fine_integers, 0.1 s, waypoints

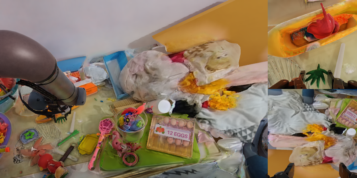R 374 -477 636, 50 -1 -87, -2 100 -2, 88. L 639 389 49, 0 0 -100, 5 -100 0, 48. Camera -198 194 964, 72 -16 -67, -22 -97 0
37425,-47749,63582,-280,26236,-247,8758,63939,38891,4861,-31373,-828,28,4800

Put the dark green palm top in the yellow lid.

37425,-47750,63587,-280,26236,-248,8760,55652,32155,8419,-30078,-8987,58,785
